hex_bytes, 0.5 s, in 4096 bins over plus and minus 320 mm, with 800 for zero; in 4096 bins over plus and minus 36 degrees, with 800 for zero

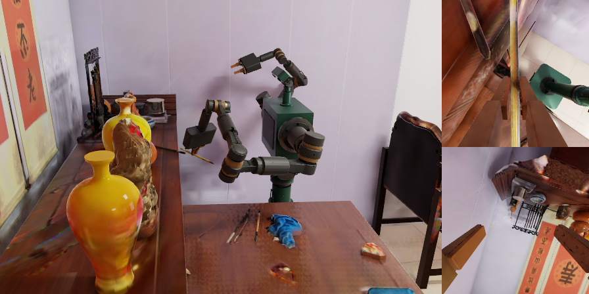R 82 362 2359, -93 35 -11, 23 30 -93, 72. L -124 640 1681, -27 89 36, 78 -1 62, 8. Camera 893, 0 34 94, 100 0 0

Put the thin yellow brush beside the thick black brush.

8008008008008008000009487C17C08D981062BFFF
